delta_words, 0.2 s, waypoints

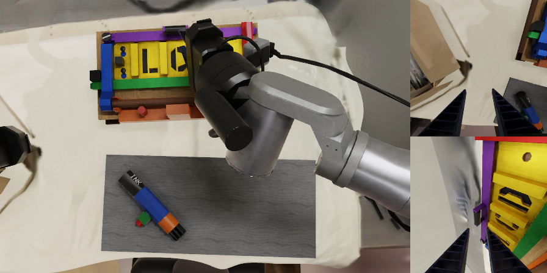R -21 642 236, -31 69 65, 7 70 -71, 30. L -298 605 39, -5 98 21, 97 -1 26, 44. Camera 749, 3 100 10, 100 -3 0

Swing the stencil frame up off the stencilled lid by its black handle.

R right 0 tipaway 0 open 1 L left 1 down 1 near 2 tipaway 0 open 1
